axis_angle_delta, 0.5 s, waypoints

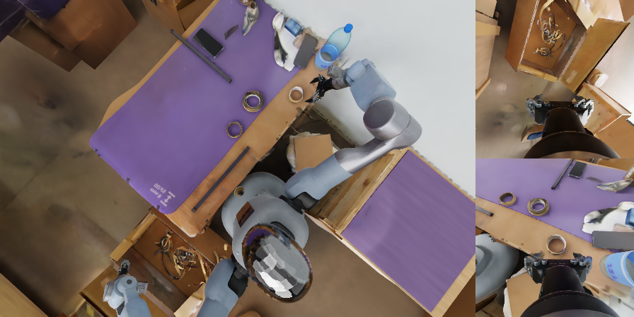R 234 -664 709, 37 17 -91, 42 -91 0, 103. L 341 631 742, 28 50 -82, -48 81 33, 103. Camera 229 -94 1739, 5 -6 -100, -75 -66 0

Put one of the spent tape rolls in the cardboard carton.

right position: 0.1 0.0 0.0; rotation: 0.58 0.04 0.81 0.3; gripper: 10.3
left position: 3.7 -4.8 -0.2; rotation: -0.87 -0.47 0.10 7.8; gripper: 10.3
